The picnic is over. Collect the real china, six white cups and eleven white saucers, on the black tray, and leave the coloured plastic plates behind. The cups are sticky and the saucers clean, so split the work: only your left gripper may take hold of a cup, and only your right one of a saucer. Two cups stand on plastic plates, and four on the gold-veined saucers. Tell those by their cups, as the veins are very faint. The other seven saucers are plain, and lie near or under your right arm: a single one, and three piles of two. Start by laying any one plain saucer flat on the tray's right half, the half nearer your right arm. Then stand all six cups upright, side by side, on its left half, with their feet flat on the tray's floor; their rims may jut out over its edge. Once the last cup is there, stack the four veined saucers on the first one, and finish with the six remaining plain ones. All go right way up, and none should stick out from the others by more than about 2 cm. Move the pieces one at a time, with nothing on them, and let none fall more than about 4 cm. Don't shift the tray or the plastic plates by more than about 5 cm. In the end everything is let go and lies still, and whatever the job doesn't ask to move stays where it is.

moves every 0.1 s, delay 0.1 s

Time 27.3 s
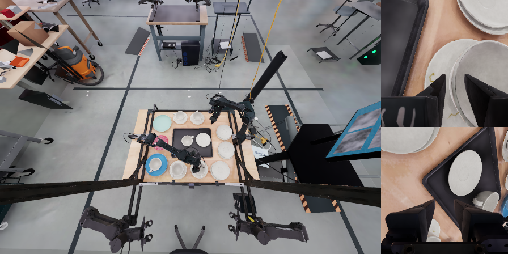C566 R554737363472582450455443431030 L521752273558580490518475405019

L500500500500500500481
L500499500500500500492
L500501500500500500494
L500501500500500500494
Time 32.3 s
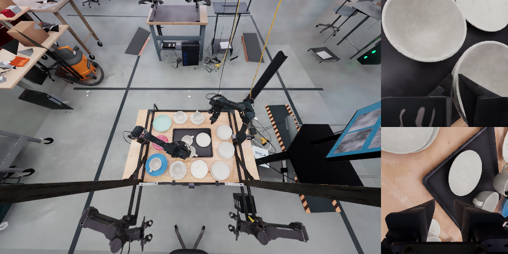C566 R554737363472582450455443431030 L492748304546582535583475450007

L500508500
L500508500
L499509500
L500507500
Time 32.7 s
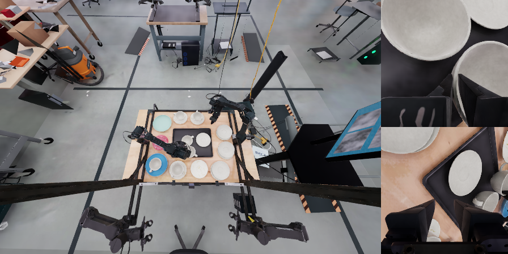C566 R554737363472582450455443431030 L491751304546582535583475450007

L500505500
L500504499
L500503500
L500500500500500500514
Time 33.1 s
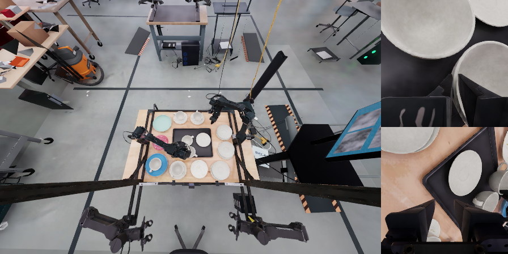C566 R554737363472582450455443431030 L492753304546582535583475450007

L499500500500500500510
L500501500500500500507
hold
hold
